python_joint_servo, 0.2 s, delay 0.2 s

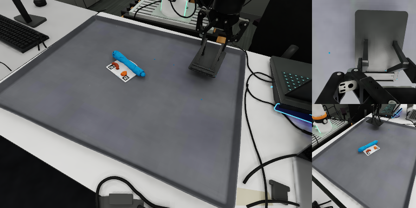R joints 51 5 -17 -134 3 139 35, 418 292 114, -2 1 -100, 5 100 1, 69. Camera 903 304 414, -52 -23 -83, -43 90 2
arm.servo_j([0.894, 0.094, -0.290, -2.339, 0.046, 2.428, 0.603])
arm.gripper.move(0.069)

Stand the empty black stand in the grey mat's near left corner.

arm.servo_j([0.949, 0.056, -0.233, -2.374, -0.005, 2.434, 0.681])
arm.gripper.move(0.029)
